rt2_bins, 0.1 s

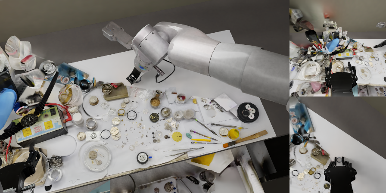R 594 -65 13, 24 9 -97, 35 -94 0, 23. L 460 311 159, 81 -10 -58, -14 -99 -2, 70. Camera 194 105 847, 36 -18 -92, -45 -90 0

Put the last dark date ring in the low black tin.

0 129 128 131 128 128 128 255 128 128 128 128 128 128 0
